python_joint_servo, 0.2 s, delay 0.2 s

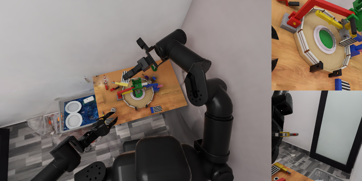R joints 50 -178 -27 -59 -149 59 80, 452 70 276, -35 89 -30, 32 -19 -93, 4. L joints -52 117 -80 -158 41 9 -5, 285 185 85, 54 -59 -60, -84 -39 -36, 29. Camera 163 52 908, 31 -4 -95, -15 -99 -1
right.servo_j([0.868, -3.098, -0.478, -1.030, -2.604, 1.022, 1.391])
right.gripper.move(0.004)
left.servo_j([-0.915, 2.048, -1.396, -2.756, 0.719, 0.158, -0.086])
left.gripper.move(0.029)

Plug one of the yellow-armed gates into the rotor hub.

right.gripper.move(0.000)
left.servo_j([-0.968, 2.155, -1.335, -2.641, 1.053, -0.046, -0.224])
left.gripper.move(0.030)
